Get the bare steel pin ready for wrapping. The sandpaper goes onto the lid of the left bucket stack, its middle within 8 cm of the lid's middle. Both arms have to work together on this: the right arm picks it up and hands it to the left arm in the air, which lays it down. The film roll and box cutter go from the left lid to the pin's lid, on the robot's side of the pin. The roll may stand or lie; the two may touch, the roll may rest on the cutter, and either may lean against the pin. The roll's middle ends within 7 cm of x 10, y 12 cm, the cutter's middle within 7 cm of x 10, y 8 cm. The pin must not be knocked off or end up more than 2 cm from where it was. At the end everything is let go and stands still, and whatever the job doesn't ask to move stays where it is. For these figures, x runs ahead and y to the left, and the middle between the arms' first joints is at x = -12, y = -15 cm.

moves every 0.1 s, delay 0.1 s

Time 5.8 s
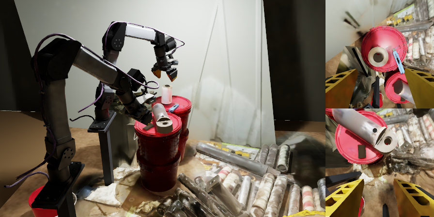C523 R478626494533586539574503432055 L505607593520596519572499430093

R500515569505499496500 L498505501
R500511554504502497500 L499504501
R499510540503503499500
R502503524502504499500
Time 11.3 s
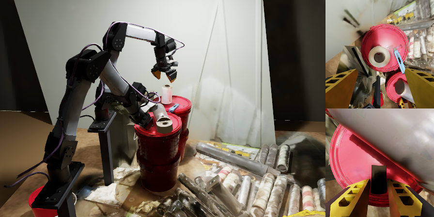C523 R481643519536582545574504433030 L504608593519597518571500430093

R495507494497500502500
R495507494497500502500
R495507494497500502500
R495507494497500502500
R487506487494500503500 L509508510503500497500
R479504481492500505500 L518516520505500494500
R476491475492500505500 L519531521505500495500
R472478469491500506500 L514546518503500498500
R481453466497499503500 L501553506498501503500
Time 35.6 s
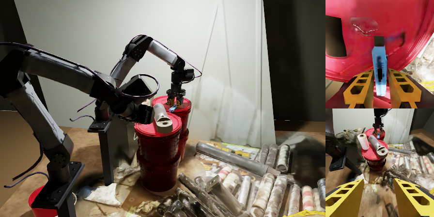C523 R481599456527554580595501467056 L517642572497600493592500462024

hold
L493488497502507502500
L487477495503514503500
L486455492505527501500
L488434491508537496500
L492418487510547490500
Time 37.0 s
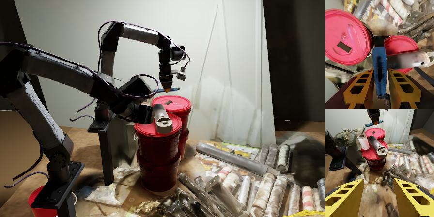C523 R481599456527554580595501467056 L503609547507600501492501400024

L466494448507556498500
L466495448507555498500
L465497449507554497500
L472496448508553494500
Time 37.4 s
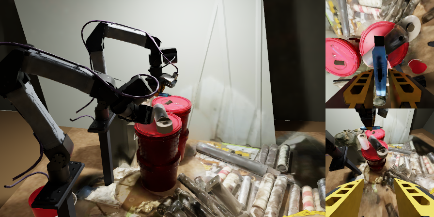C523 R481599456527554580595501467056 L492608528508600500439505421024

L479496448508552490500
L486506449509550486500
L491517452509547483500
L501541470510531481500
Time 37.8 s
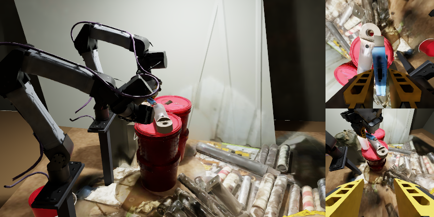C523 R481599456527554580595501467056 L481611510513599501407513466024

L513557486509517479500
L520560499506506479500
L526553501503501479500
L521538505501501485500
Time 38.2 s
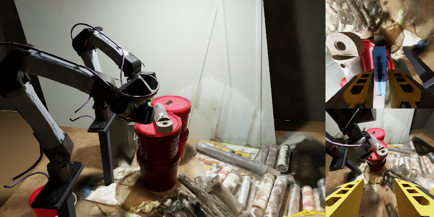C523 R481599456527554580595501467056 L477632510519598509404521482024

L512529510502501492500
L510514508501501493500
L511505505500501493500
L511501501500501493500
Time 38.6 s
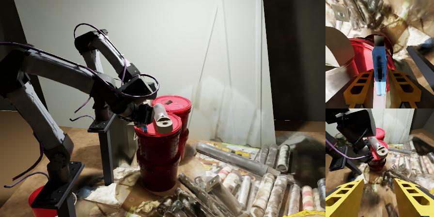C523 R481599456527554580595501467056 L478639512521597510404522484024

L510500500499500493500
L508500501500500494500
L508500501500500494500
L507500501500500495500
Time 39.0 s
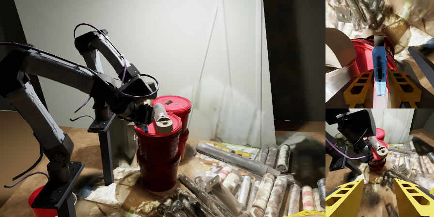C523 R481599456527554580595501467056 L479640512523597510404524485024

L506498500499500496500
L505498500499500497500
L503498500
L501498499
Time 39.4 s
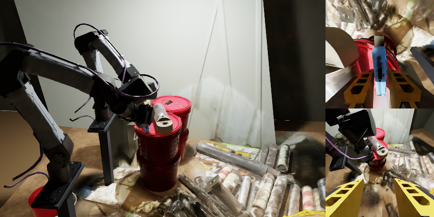C523 R481599456527554580595501467056 L480640512526596510405527485024

hold
hold
hold
hold
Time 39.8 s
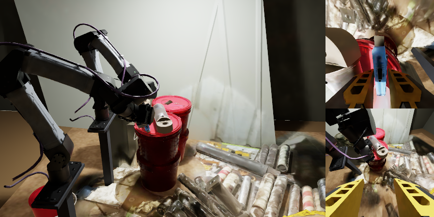C523 R481599456527554580595501467056 L481639512527596509405528485024

L503503498499500498500
L508506496498500496500
L503511498499500498500
L498515500501500501500
L496513501501500503500
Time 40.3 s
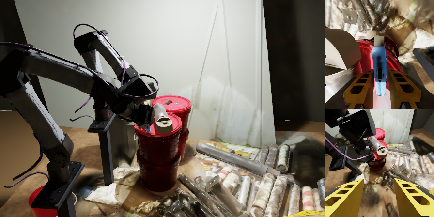C523 R481599456527554580595501467056 L481641512529595509406530484024

L497509501501500503500
L494506502502499504517
L488506504503500507517
L483496505503500509511
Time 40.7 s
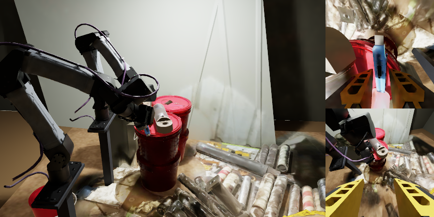C523 R481599456527554580595501467056 L480643512527596510405529484039

L479486505503500511500
L479465500501499512500
L484446493498499511500
L485431489493497514515
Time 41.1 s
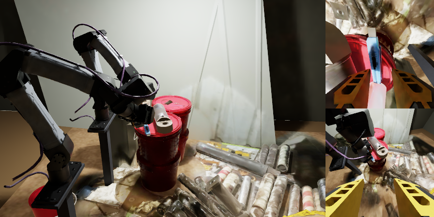C523 R481599456527554580595501467056 L478634513523597512404524485039

L478428490489495519515
L473433494486492525528
L472438498483490527521
L483453500485491521521
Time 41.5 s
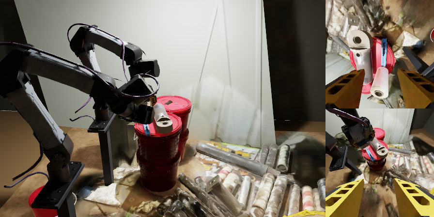C523 R481599456527554580595501467056 L479610511515599501404515476074

L494467499487494514511
L494483496491498511506
L492492493493500509500
L491496492495502508500
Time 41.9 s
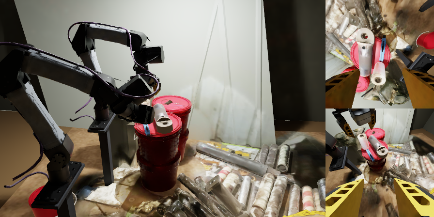C523 R481599456527554580595501467056 L480603513509599494405507469084

L492497493496501507500
L493497493496501506500
L494497493496501505500
L496497494496501504500
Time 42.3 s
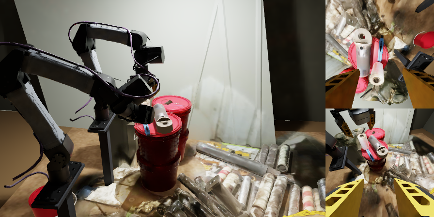C523 R481599456527554580595501467056 L479603512505600492405503469084

L497498496497501503500
L498499498
hold
hold
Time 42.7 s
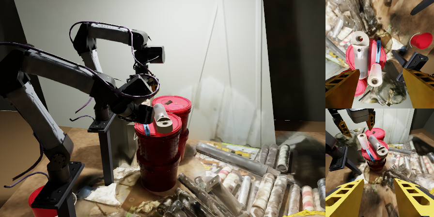C523 R481599456527554580595501467056 L478602511503599490405499470084

hold
hold
hold
hold
